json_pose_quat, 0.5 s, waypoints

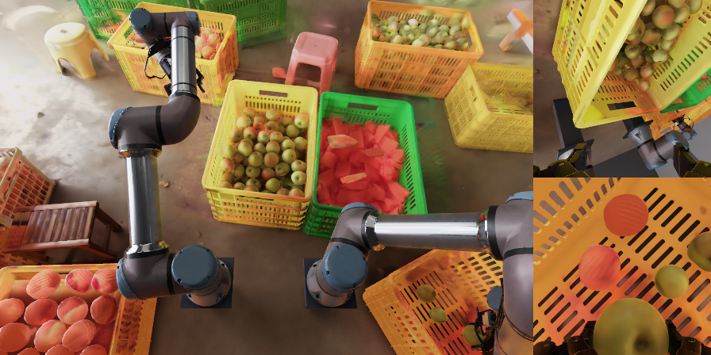R -153 -719 165, -9 19 -98, 94 -32 -15, 70. L 627 286 498, -67 -55 -49, 36 -82 44, 87. Camera -187 24 1305, 51 -1 -86, 0 -100 2
{"right": {"position": [-0.153, -0.719, 0.165], "rotation": [0.104, -0.812, -0.574, -0.016], "gripper": 0.070}, "left": {"position": [0.627, 0.286, 0.498], "rotation": [0.288, 0.861, 0.069, -0.414], "gripper": 0.087}}

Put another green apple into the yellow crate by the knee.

{"right": {"position": [-0.160, -0.713, 0.052], "rotation": [0.104, -0.812, -0.575, -0.016], "gripper": 0.029}, "left": {"position": [0.627, 0.287, 0.498], "rotation": [0.289, 0.860, 0.070, -0.414], "gripper": 0.088}}
